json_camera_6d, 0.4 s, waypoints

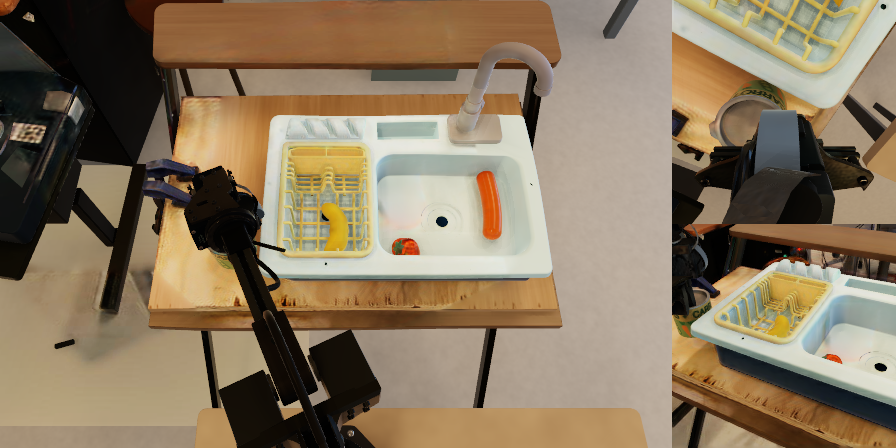R -133 32 716, -1 44 90, 47 80 -38, 9. Camera 723, 0 -44 -90
{"arm": {"position": [-0.133, 0.032, 0.716], "rotation": [0.884, -0.417, 0.211, 0.468, 0.797, -0.383], "gripper": 0.009}}

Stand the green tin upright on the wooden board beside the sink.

{"arm": {"position": [-0.138, 0.040, 0.732], "rotation": [0.884, -0.417, 0.211, 0.468, 0.794, -0.389], "gripper": 0.000}}
